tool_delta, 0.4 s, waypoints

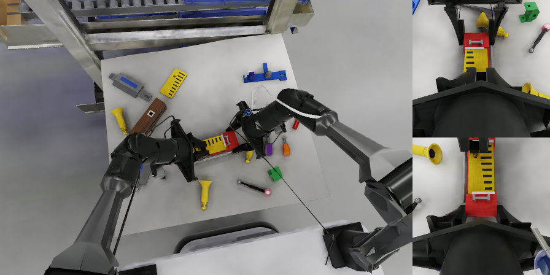R 85 729 200, -52 84 -16, -29 0 96, 50. L -5 687 162, 65 74 20, 29 1 -96, 14. Camera 750, 1 96 27, 100 -1 0

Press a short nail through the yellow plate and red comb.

R500500500500500500458 L495500504500500499486
